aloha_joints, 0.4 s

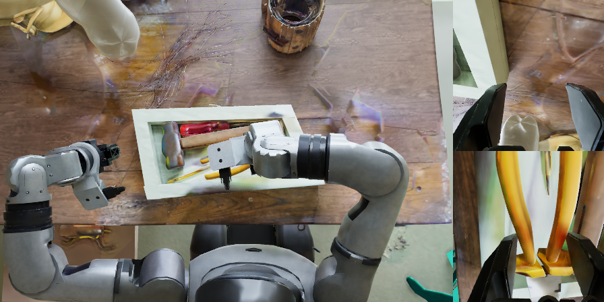R joints -118 -38 86 -13 71 67 39, 223 -6 115, -4 9 -99, 98 21 -2, 40. L joints -131 105 -118 9 31 -79 -44, 224 293 132, 23 1 -97, -20 98 -3, 49. Camera 145 -1 858, 12 6 -99, 2 -100 -6
[-2.286, 1.840, -2.059, 0.155, 0.533, -1.378, -0.759, 0.60, -2.058, -0.657, 1.500, -0.228, 1.244, 1.170, 0.683, 0.49]

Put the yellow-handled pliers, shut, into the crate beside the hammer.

[-2.286, 1.840, -2.059, 0.155, 0.533, -1.378, -0.759, 0.60, -2.048, -0.605, 1.461, -0.179, 1.309, 1.219, 0.603, 0.00]
